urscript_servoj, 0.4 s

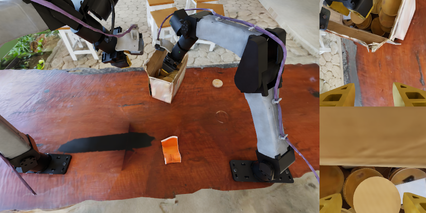R joints 32 135 126 -59 -18 -33, 436 -67 107, 14 45 -88, 93 -36 -3, 58. L joints -46 103 104 -57 0 51, 318 73 241, 39 -41 -82, -90 2 -44, 34. Camera -91 -58 552, 55 4 -84, 4 -100 -2
servoj([0.5601, 2.3593, 2.2039, -1.0253, -0.3099, -0.5745]) # right
rq_move(97) # right
servoj([-0.7972, 1.7912, 1.8215, -0.9971, 0.0045, 0.8886]) # left
rq_move(162) # left

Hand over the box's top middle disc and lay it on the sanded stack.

servoj([0.5579, 2.3407, 2.1998, -1.0148, -0.3124, -0.5792]) # right
rq_move(96) # right
